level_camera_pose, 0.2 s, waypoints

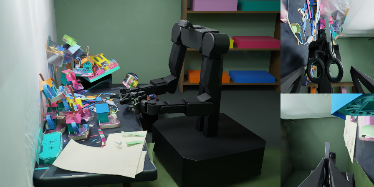R -107 692 1787, -16 -13 -98, 5 99 -14, 8. L -45 693 1786, -67 -1 74, 1 -100 0, 84. Camera 810, 0 34 94, 100 0 0
R473673697484487402505599486008 L489673696433499574501400500084

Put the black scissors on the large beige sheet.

R473673697484487402504599486000 L488674697433499574501400500083
